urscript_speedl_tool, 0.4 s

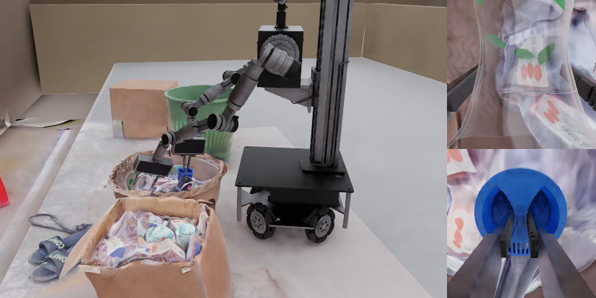R -189 845 1994, -13 99 -4, 93 14 35, 14. L -371 848 1844, -43 84 34, 89 31 34, 81. Base. Camera 1103, 0 34 94, 100 0 0

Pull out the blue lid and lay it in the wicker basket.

speedl(in_tool([0.003, -0.003, 0.008, 0.00, 0.01, 0.00]), a=5) # right
rq_move(255) # right
speedl(in_tool([-0.016, 0.000, 0.012, 0.00, -0.01, 0.00]), a=5) # left
rq_move(141) # left
set_base([0.000, 0.000, 0.000])
